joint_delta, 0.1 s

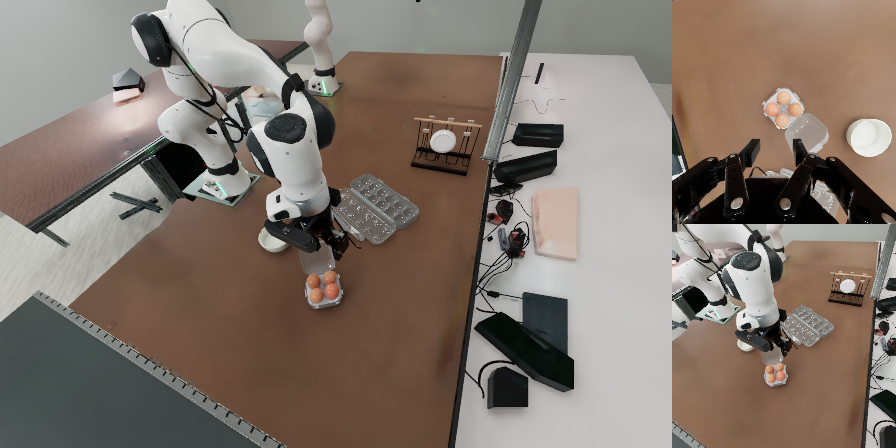R joints -6 27 -20 -97 12 122 67, 621 -259 175, 4 3 -100, -99 13 -3, 53. Camera 867 -589 752, -35 56 -76, 90 42 -11

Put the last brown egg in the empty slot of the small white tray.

R511517487525480476524500
